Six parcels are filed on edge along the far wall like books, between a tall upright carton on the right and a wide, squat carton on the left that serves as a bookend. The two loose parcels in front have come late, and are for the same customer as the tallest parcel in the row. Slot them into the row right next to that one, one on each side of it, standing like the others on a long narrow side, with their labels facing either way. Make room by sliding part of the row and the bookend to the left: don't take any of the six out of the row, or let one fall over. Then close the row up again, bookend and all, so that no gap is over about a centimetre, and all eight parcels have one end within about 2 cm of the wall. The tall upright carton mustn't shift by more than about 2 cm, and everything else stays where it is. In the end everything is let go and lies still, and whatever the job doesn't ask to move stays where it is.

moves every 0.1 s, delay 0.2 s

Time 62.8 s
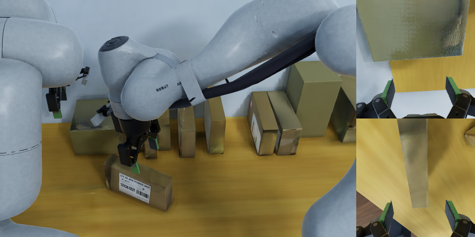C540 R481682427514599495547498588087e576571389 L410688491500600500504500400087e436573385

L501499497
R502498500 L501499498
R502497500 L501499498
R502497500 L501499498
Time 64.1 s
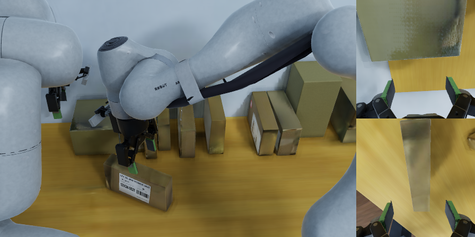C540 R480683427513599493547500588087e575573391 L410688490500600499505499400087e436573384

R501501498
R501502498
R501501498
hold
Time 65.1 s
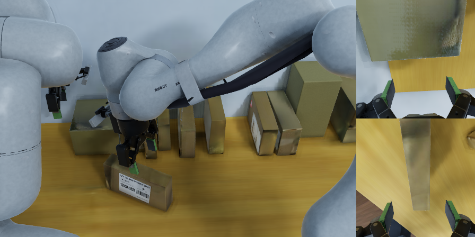C540 R480683427513599494547499588087e576572390 L410688490500600499505499400087e436573384

R496521508509496517500
R499524506508496512500
R499524503505497507500
R498521502503498503500
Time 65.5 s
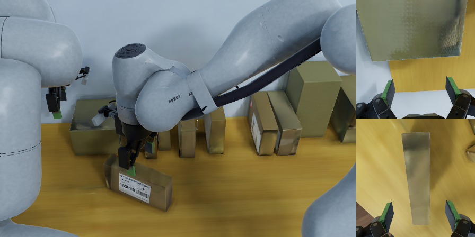C540 R477687429497600500545501589087e579571389 L410688490500600499505499400087e436573384

R495517504503500502500
R493513504
R491513502
R491513501
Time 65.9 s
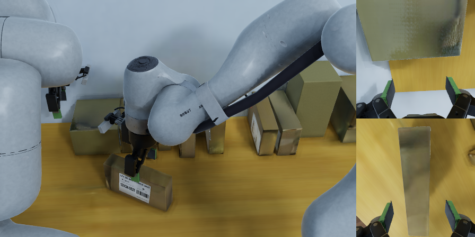C540 R479693430494600502543501590087e580571390 L410688490500600499505499400087e436573384

R491514501
R491515501
R491515501
R490513500
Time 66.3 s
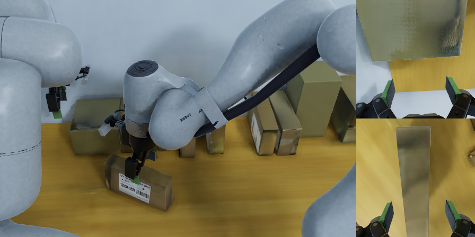C540 R479695430494600504543499590087e579571390 L410688490500600499505499400087e436573384

R490511499
R490510499
R490509499
R490509499
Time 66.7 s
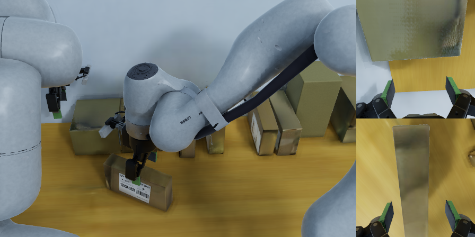C540 R479696431494600505543498590087e578572390 L410688490500600499505499400087e436573384

R490509499
R490508499
R492506500
R494502502
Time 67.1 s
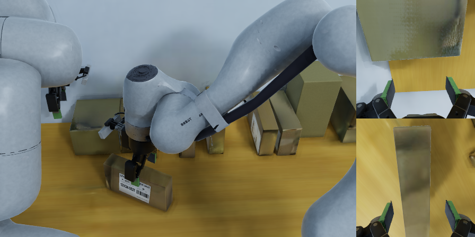C540 R478697430494600505544498590087e578572391 L410688490500600499505499400087e436573384

R496499503
R498498503
R500498502
R502498500
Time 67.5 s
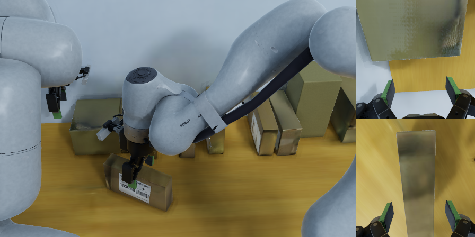C540 R476699430492600504544500590087e577574393 L410688490500600499505499400087e436573384

R503499499
R503499499
R503499499
R503499500
R503499500
R502499500
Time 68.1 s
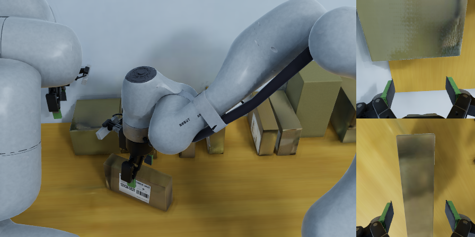C540 R476699430492600504544500590087e577575394 L410688490500600499505499400087e436573384

R502499500
R502499500
R502499500
R502499500
R501499500
R501499500
R502499500
R502499500500499500460
R501499500500499500460
R501500499500499500460
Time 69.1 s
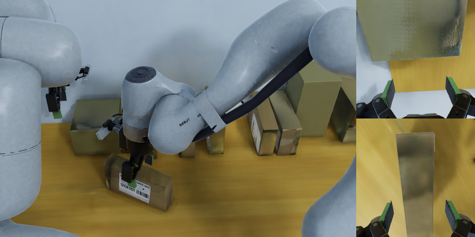C540 R476699430492600504544500590087e577574393 L410688490500600499505499400087e436573384

R501500499500499500460
R501500499499499500460
R501500499499499500460
R501500499499500500460
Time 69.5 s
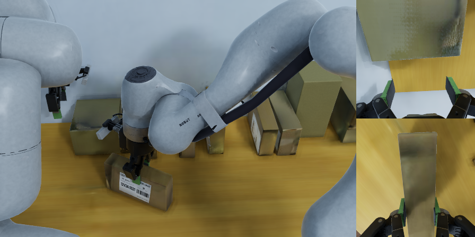C540 R476699430492600504544500590044e577574393 L410688490500600499505499400087e436573384

R501500499499500500460
hold
hold
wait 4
R500493499
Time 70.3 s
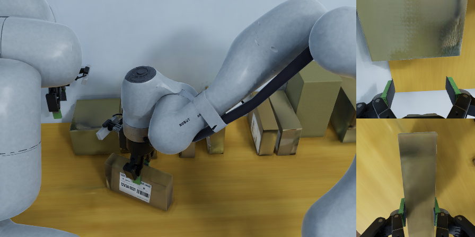C540 R476699430493600504543500590044e577574393 L410688490500600499505499400087e436573384

R500486499
R499479500
R498474501
R498478502
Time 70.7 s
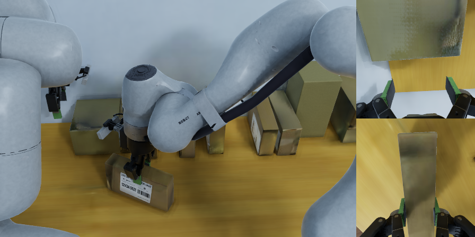C540 R477698430493600502544501590044e578574393 L410688490500600499505499400087e436573384

R498484503
R498491503
R498494502
R497495502
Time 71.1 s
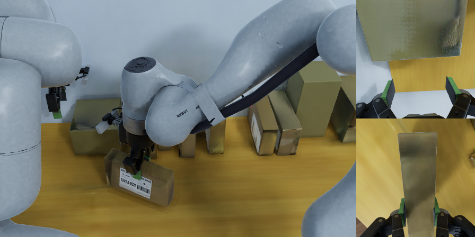C540 R477693430493600502544501590044e579571390 L410688490500600499505499400087e436573384

R497495502
R497495502
R497496502
R498497502
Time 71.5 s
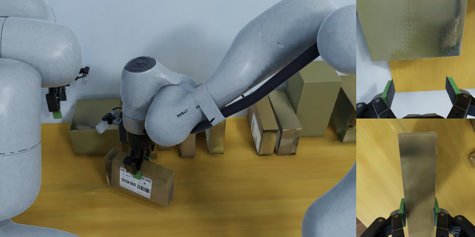C540 R477693430493600503544501590044e579571390 L410688490500600499505499400087e436573384

R498498502
R498499501
R498499501
R498500501
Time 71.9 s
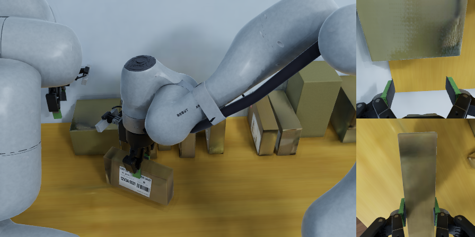C540 R477692430493600503544500590044e579571389 L410688490500600499505499400087e436573384

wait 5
R511500501500505500490
R523501502500509500490
R538501504501514500490
R549501503501517499490
R554501501502518498490
R556501500502519498490
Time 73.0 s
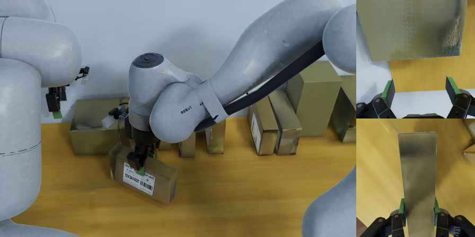C540 R481692432491600502551502586044e581569387 L410688490500600499505499400087e436573384

R555501499503519498490
R555501500503519497490
R555501500503520497490
R554500501503520497490
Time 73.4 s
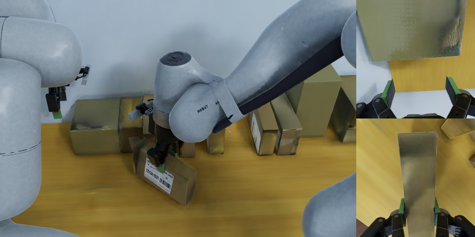C540 R496692434491600503565504576044e585563378 L410688490500600499505499400087e436573384

R554500502503519497490
R551501504503516496490
R541503504504512496490
R541503505503512496490
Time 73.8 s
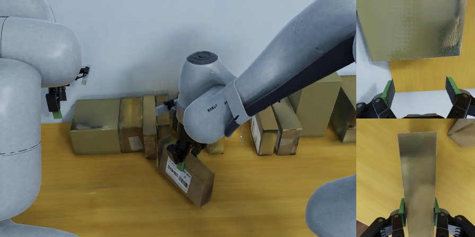C540 R511691434492600504580505560044e586558367 L410688490500600499505499400087e436573384

R539501505502514498490
R541498508502516500490
R542495508502517502490
R538492507501518504490
